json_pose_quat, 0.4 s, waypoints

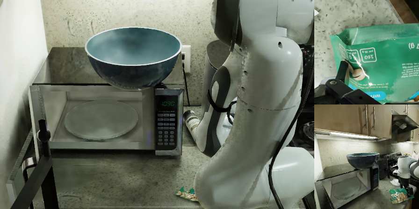R 309 -42 29, -6 -9 -99, -78 63 -1, 88. Camera -675 237 928, 86 -5 -51, -5 -100 0
{"arm": {"position": [0.309, -0.042, 0.029], "rotation": [0.046, 0.432, -0.900, 0.026], "gripper": 0.088}}

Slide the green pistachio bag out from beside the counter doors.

{"arm": {"position": [0.305, -0.012, 0.019], "rotation": [0.065, 0.218, -0.974, 0.014], "gripper": 0.087}}
